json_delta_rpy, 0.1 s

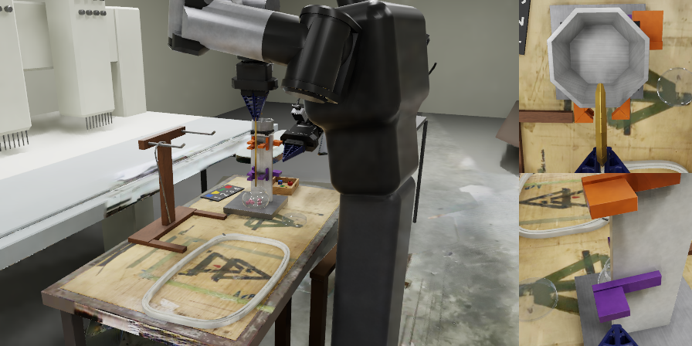R 269 -169 130, 1 95 -31, 100 -1 1, 0. L 291 -43 272, 3 -16 -99, -98 -19 0, 5. Camera -344 993 497, 49 -82 -30, -86 -52 0

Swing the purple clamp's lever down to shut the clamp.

{"left": {"position": {"x": -0.2, "y": -0.6, "z": -0.1}, "grip": 0.00}}
